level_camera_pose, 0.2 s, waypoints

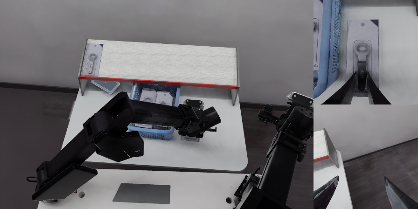R 431 738 452, 39 52 76, 89 1 -46, 88. L 135 883 477, 11 89 45, 99 -5 -14, 20. Camera 943, 1 83 55, 100 -1 0
R608684363539552576589501454088 L534721369511589545599495486020

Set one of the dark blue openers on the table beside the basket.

R608685363539553576589501454088 L534730367503589546600501491000
